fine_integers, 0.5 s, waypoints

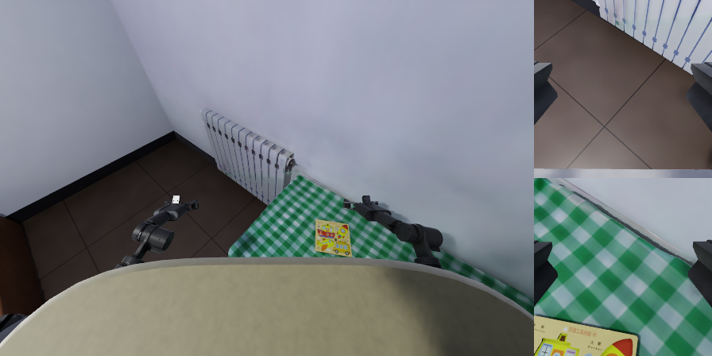R 603 -411 187, 76 0 -65, 0 -100 0, 78. L 606 412 187, 75 1 -66, 0 -100 -3, 78. Base. Camera 116 4 950, 64 1 -77, 0 -100 -2
60252,-41077,18724,-28535,-30,-13035,7760,60604,41234,18689,-28433,222,-12854,7760,0,0,0

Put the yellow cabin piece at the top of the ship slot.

60257,-41049,13173,-28531,-29,-13034,7760,60602,41288,13087,-28435,223,-12854,7760,0,0,0
